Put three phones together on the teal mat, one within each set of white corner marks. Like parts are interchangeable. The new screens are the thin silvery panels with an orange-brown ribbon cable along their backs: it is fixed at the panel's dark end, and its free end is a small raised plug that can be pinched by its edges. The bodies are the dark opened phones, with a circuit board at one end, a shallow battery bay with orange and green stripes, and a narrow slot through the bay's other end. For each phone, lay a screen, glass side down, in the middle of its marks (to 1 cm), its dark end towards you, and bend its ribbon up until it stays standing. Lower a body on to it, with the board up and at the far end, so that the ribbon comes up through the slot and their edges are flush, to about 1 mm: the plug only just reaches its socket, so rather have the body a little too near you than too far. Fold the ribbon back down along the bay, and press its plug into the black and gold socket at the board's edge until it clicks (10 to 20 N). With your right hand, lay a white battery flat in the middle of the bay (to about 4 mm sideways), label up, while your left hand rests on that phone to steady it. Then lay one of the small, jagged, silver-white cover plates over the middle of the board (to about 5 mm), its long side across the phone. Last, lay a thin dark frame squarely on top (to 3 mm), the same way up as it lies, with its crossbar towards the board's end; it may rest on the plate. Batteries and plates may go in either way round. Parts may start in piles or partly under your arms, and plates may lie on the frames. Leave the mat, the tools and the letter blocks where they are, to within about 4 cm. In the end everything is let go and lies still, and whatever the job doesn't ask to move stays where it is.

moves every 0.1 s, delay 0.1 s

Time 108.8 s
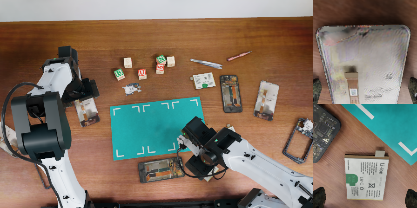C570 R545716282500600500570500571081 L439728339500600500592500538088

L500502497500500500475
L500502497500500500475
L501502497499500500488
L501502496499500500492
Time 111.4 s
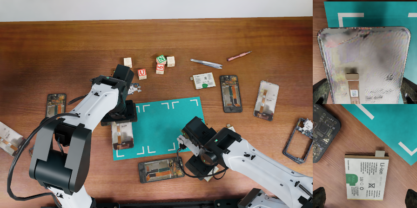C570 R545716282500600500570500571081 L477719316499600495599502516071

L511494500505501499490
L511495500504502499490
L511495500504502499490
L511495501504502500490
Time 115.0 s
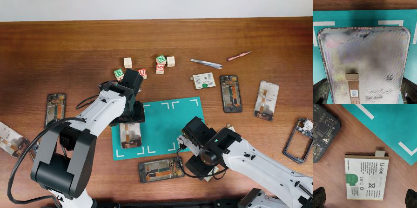C570 R545716282500600500570500571081 L483721319502600505599498514071

L494522488494500501490
L494520488494500502490
L495518488494500502490
L495517489494500501490
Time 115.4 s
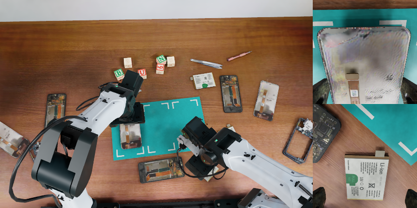C570 R545716282500600500570500571081 L483723319502600505599498514071

L494517489495500501490
L495516489495500501490
L495513490495500501490
L497508494497500500490
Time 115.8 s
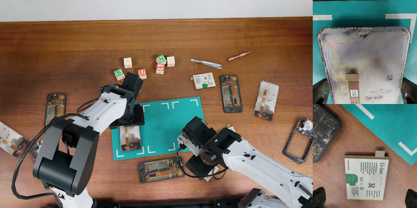C570 R545716282500600500570500571081 L482726317501600502599499514071

L499503497
hold
hold
hold
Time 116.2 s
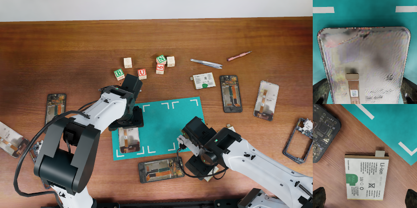C570 R545716282500600500570500571081 L481727316500600501599500515071

L500500500500501500520
L500500500500500500520
L500500500500500500512
hold
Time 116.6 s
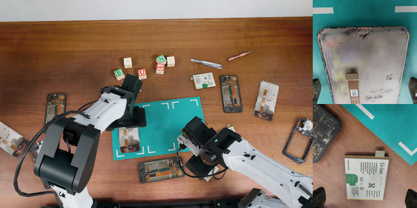C570 R545716282500600500570500571081 L481727316500600501599500514090

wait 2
L503488508503500499500
L506477515507500497500
L505477512506500498500
L503477509504500499500
L499484507501500500500
L497491508500500500500
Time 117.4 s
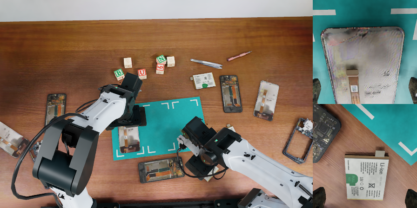C570 R545716282500600500570500571081 L482725316500600501599499514090

L497494510500500500500
L498496509499500500500
L497494509
L494489512500499500500
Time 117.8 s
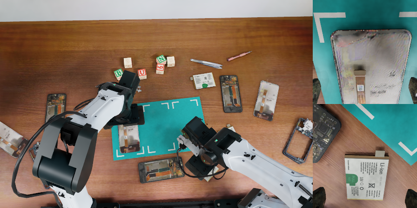C570 R545716282500600500570500571081 L480725316499600499599501515090

L497489512
L500491511
L502494507
L502495506
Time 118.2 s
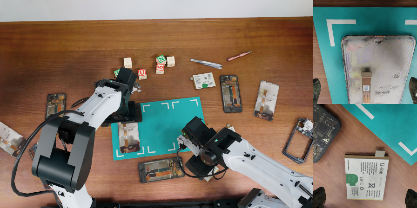C570 R545716282500600500570500571081 L478723318499600498599501516090

L502495506
L502495506
L502496505
L501498503
hold
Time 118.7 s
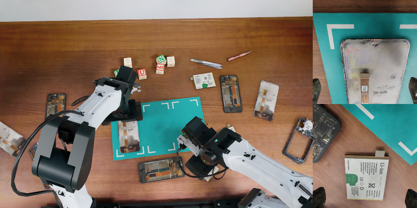C570 R545716282500600500570500571081 L478722319500600499599501516090

hold
hold
L499503496498500501480
L498506493497500501480
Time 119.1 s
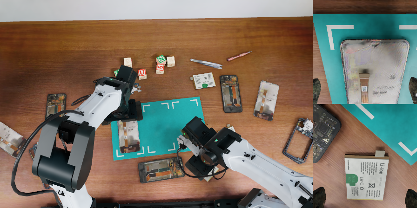C570 R545716282500600500570500571081 L478722319500600499599501516090

L498508492497500501491
L499507495499500501480
L499506496500500500480
L500506498500500500470
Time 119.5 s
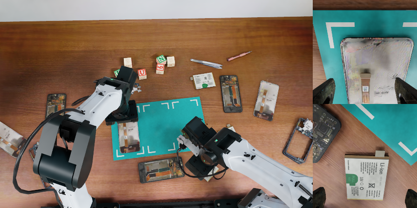C570 R545716282500600500570500571081 L478723319499600497599501516056

L501506499501500500479
L500509497500501500487
L501511496
L500512493
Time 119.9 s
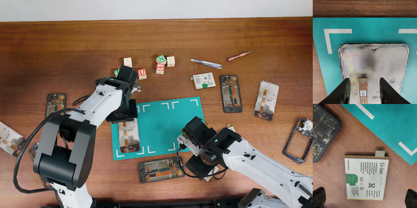C570 R545716282500600500570500571081 L479723320500600500599500516028

L499511492
L499509491
L499507492
L499507492
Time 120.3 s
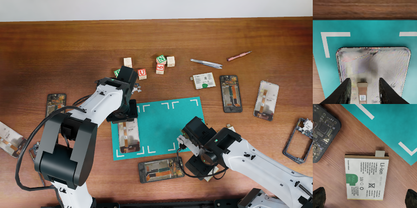C570 R545716282500600500570500571081 L479724320500600499599500516028

L499507492
L499507492
L498505494
L499503497
hold
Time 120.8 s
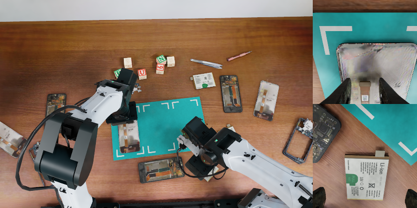C570 R545716282500600500570500571081 L478726319499600498599501516028

hold
hold
hold
L500500500500500500481
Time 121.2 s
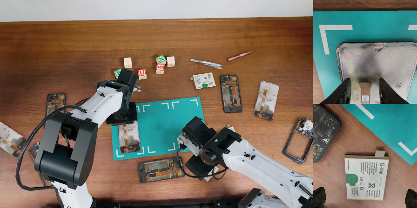C570 R545716282500600500570500571081 L478726318499600498599501516028

L500500500500500500481
L500500500500500500492
hold
hold
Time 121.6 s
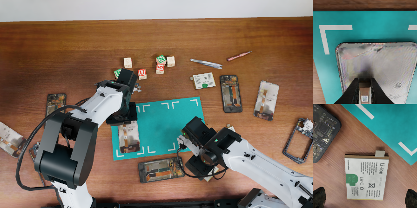C570 R545716282500600500570500571081 L478726319499600498599501516011

hold
L503488507504500499500
L506476515507500498500
L507474510506501498500
L509473506505502498500
L508470501504501499500
L506469498503501499500
L503470493502500499500
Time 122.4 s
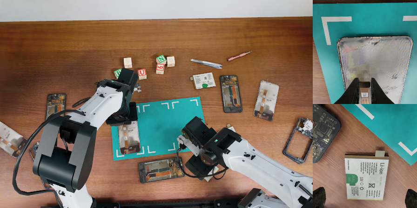C570 R545716282500600500570500571081 L478723317499600497599501515011

L502472488501499500500
L504473491
L505475493504499499500
L506477495505499498500
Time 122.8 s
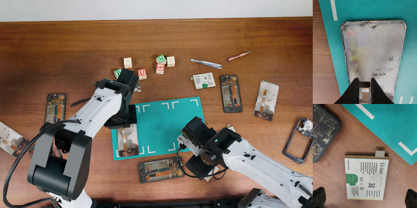C570 R545716282500600500570500571081 L478718312498600494599503513011

L505477494504498498500
L505480491503498499500
L505482490503498499500
L504484489503498499500
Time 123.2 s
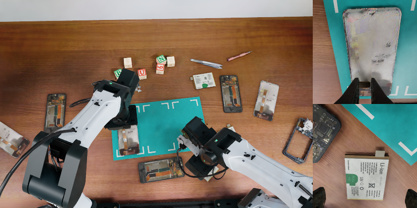C570 R545716282500600500570500571081 L479713310499600496599502513011

L503485489502498499500
L503487490
L503488491
L503488490
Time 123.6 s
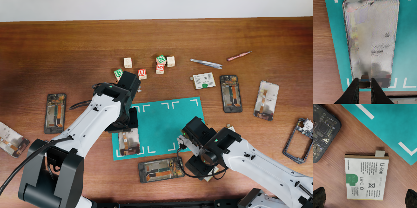C570 R545716282500600500570500571081 L480711308499600497599502513011

L503487490
L503489492
L503490495503498499500
L502491497
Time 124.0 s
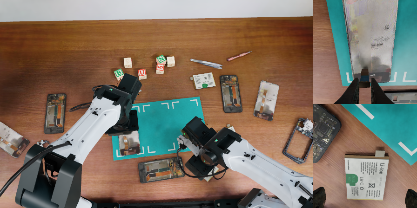C570 R545716282500600500570500571081 L480709305499600497599502513011

L502492497
L502492498
L502492498
L501493499
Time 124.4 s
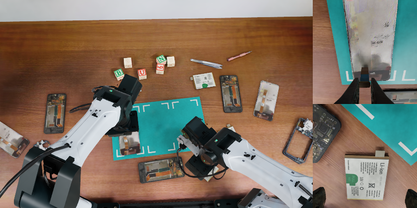C570 R545716282500600500570500571081 L481709305499600498599501514011

L501496499
L500498499
hold
hold
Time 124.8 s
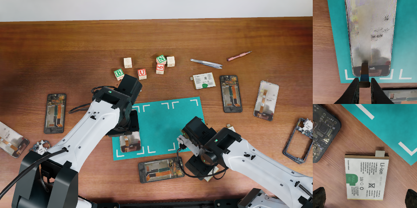C570 R545716282500600500570500571081 L481707305500600499599500515011

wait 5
L500500498
L501500495
L502500493
L502500492
L501500493
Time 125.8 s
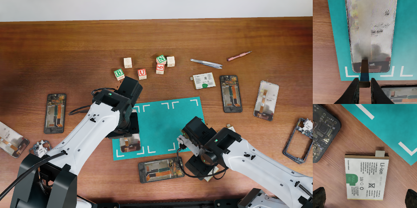C570 R545716282500600500570500572081 L481707303500600499599501514011

L501500494
L501500495
L501500494
L501500494
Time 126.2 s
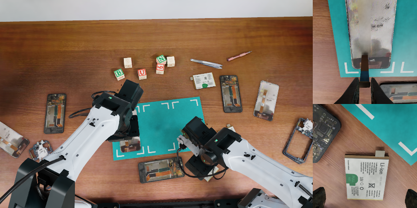C570 R545716282500600500570500572081 L481707301500600499599500514011

L502501494
L502501494
L501501494
L501500496
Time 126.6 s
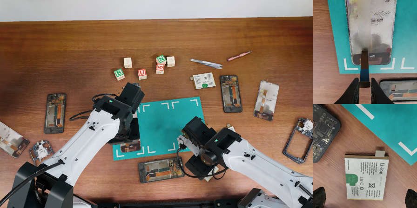C570 R545716282500600500570500572081 L482707299500600499599500514011

hold
L501500500500499500521
L500501500500499500521
L500501500500500500512
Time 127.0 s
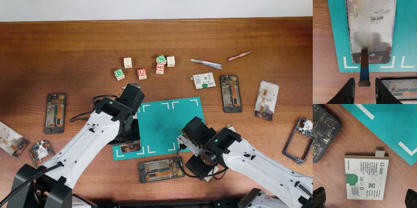C570 R545716282500600500570500572081 L482707298500600499599500515026

hold
hold
hold
L503493502502500499500
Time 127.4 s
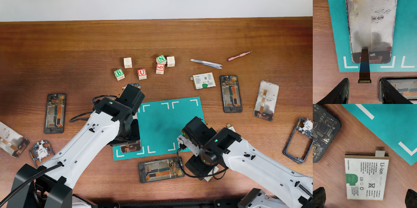C570 R545716282500600500570500572081 L482707298500600499599500515032

L506486504504500498500
L505486502503500498500
L503489500502499499500
L502491500501499500500
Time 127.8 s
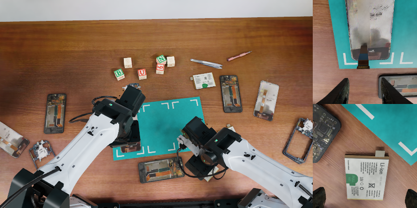C570 R545716282500600500570500572081 L482705296500600500599500514032

L502492499
L501493499500500500500
L501494500
L502495503
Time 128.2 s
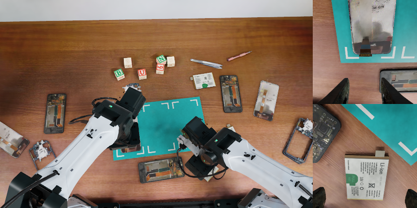C570 R545716282500600500570500572081 L482704294499600498599501515032

L503495505
L502495505
L502495505
L503495505
L503496505
L502496505
L501497503
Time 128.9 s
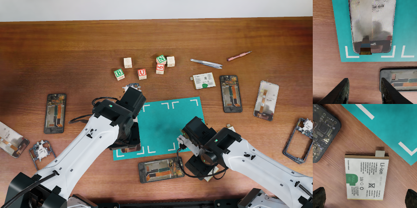C570 R545716282500600500570500572081 L482704294499600498599501515032

L501499502
hold
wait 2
R504497514501504500500 L498495501501499500500
R509493528501508501500 L495491501501498500500
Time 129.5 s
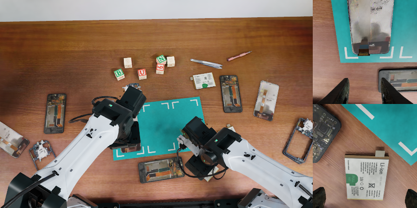C570 R545716282500600500570500571081 L482703295499600499599501515032

R511490538502510502500 L493488502502497500500
R515493540501511501500 L483492500505497502500
R520498538499511499500 L472498497508496504500
R521500535498510499500 L465504493509496506500
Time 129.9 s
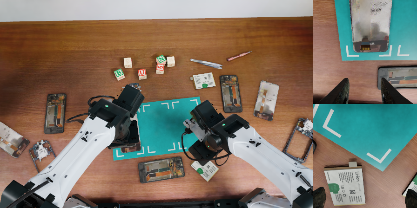C570 R548713292498600503577499564081 L482700295501600501599499515032

R521501536498510499500 L461508493510496508500
R520500538499511500500 L460507497512497508500
R520500538499511500500 L461506499512497508500
R520500537499512500500 L460506499512498509500
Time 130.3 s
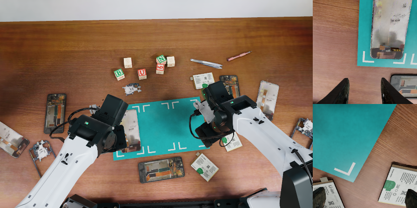C570 R555713306500600503586499551081 L471698294498599516597498522032

R521500538498512500500 L460509498511498510500
R521500538498512500500 L460510497511498510500
R521500539499512500500 L460513496510498510489
R521500539499513501500 L460516496510498510489
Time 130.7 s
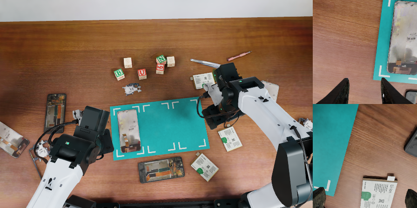C570 R561712317500600502591499541081 L463698295494595531596497526032

R521501538499513501500 L461518495509498510495
R521502538499514501505 L461519494509499510489
R521502538499515501505 L462520493509499509489
R521502539499516501500 L464521492508499509495
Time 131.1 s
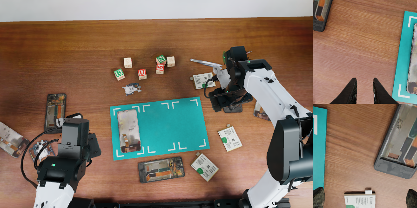C570 R568711332501600502596499529084 L450700296486586548594497533014

R521503538499516501500 L468523492506500508489
R520504535499515501500 L473523493505502506489
R518505529499513501500 L478524493503503505500
R515505524499512501500 L484521493502504504500
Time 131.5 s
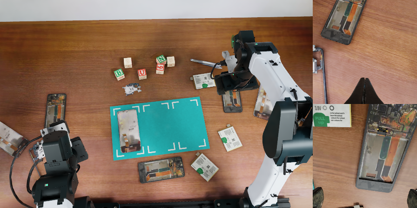C570 R573710344501600502599499516085 L438703295476577559592499539000

R511505517499509501500 L492518494500505503500
R509510512498507501500 L498515495499505502500
R509514509498506501500 L501513496498504501500
R509516508498506501500 L501513496497503500500
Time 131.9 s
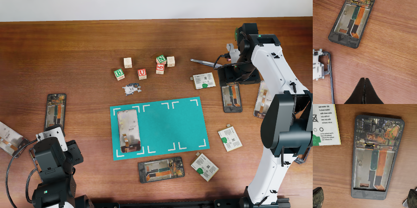C570 R575709349501600502600499510085 L434705295474574562592500538000

R508516506498506501500 L500512496497502500500
R507514507498506501500 L500512496497502500500
R507513508499505501500 L500512496497501500500
R508514508499505501500 L500511496497501500500
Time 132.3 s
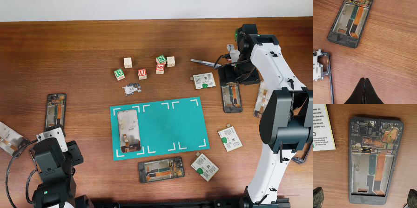C570 R576713350501600500600499507085 L434706294475574562593500537000

R508513507499505501500 L500507498
R507511506500505501500 L500504499
R506509505500504501500
R505508504500504501500
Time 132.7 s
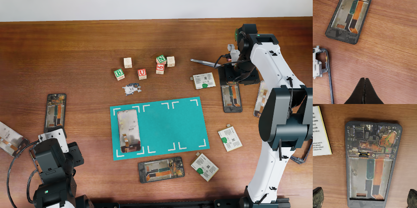C570 R577714351501600499600499505085 L434708294476575561593501536000

R505508503499503501500
R505507503499503501500
R504506503
R503504502
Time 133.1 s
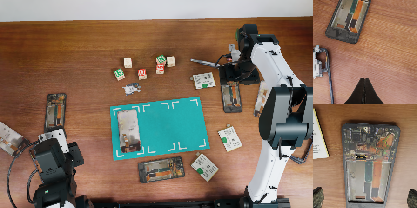C570 R578716352501600499600499504085 L434708294476576561593501536000

R501501502
hold
hold
hold
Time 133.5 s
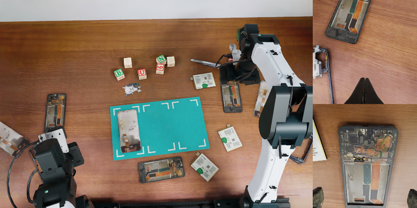C570 R578716352500600499600500502085 L434708294476576561593501536000

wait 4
R500510497
R500518495
R500524489497501500500
R500525482494501500500
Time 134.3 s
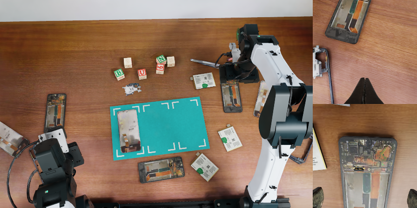C570 R578717355500600503600500502085 L434708294476576561593501536000

R501520485495501500500
R501517489496500500500
R501515493497500500500
R500515494498500500500
